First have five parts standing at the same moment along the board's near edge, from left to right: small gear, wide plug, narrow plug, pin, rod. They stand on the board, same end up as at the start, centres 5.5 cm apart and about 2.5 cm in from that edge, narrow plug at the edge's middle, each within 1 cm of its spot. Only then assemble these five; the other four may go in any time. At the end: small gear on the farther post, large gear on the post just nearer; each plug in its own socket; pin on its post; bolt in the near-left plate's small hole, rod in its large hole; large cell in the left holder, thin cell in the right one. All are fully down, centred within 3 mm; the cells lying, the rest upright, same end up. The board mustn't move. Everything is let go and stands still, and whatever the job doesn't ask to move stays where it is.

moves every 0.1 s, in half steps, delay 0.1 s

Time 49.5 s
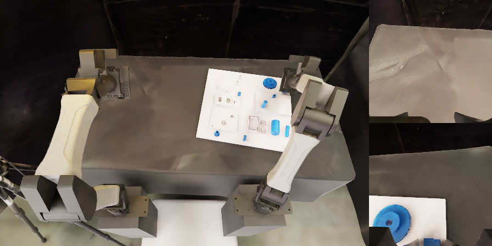C559 R612701416508572569599500488034 L439654372497568573600502502073

R500496500500500500473
R500496500500500500479
R500496500500500500479
R500498500500500500479
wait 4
R500486498
R500472498
R500460496
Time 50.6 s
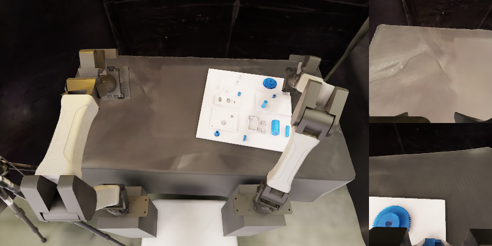C559 R612700417509572569599500488022 L439654372497568573600502502073

R500450494
R498444492
R499442490
R469452490498488500490
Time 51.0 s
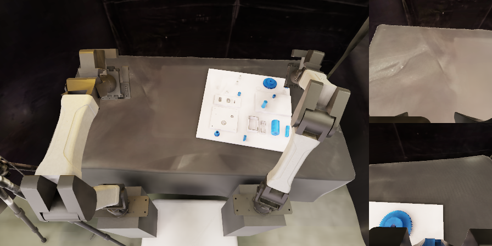C559 R612693418509571570599500488022 L439654372497568573600502502073

R438462491496476502490
R416472491494468502490
R398480494496462502490
R396484496496460502490
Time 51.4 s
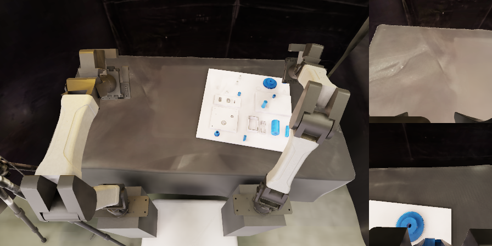C559 R605687418504571571600499496022 L439654372497568573600502502073

R402488494498460502490
R404496491496460502490
R402500488496460502490
R404504489496460502490
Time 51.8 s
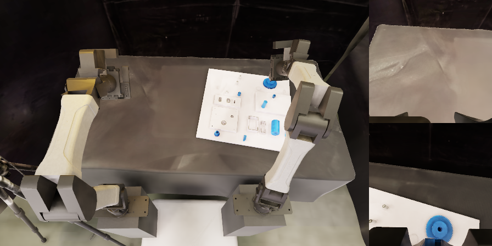C559 R591684420491570570599498514022 L439654372497568573600502502073

R400504488496460502490
R400506488496460502490
R406506489496460502490
R406508491498460502490
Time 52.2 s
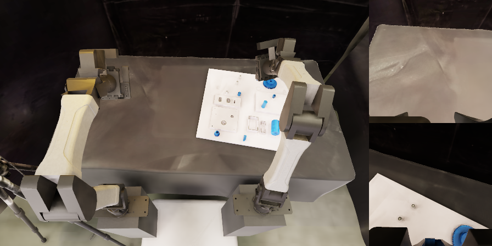C559 R576685420478571567595498532022 L439654372497568573600502502073

R406508493498460502490
R408510495498460502490
R406516497496460500490
R404528497494460500490
